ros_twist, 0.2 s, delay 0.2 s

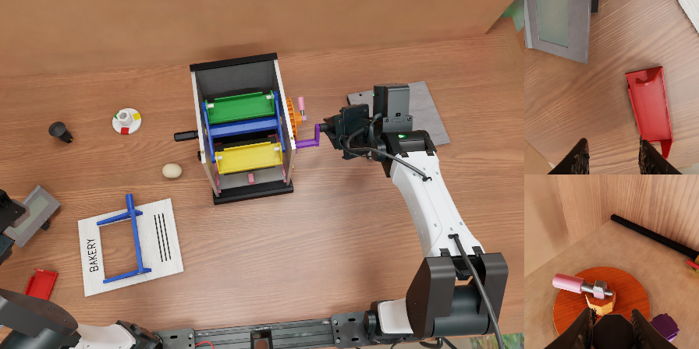R 421 -182 193, 55 46 -70, -77 -5 -64, 18. L 218 514 170, 1 15 -99, -53 -84 -13, 31. Camera 54 -9 947, 34 -2 -94, -9 -100 -1

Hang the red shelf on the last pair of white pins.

right_twist: {linear: {x: 0.000, y: 0.000, z: 0.000}, angular: {x: 0.00, y: 0.00, z: 0.00}}
right_gripper: {position: 0.013}
left_twist: {linear: {x: -0.074, y: 0.035, z: -0.028}, angular: {x: -0.10, y: 0.01, z: 0.18}}
left_gripper: {position: 0.032}
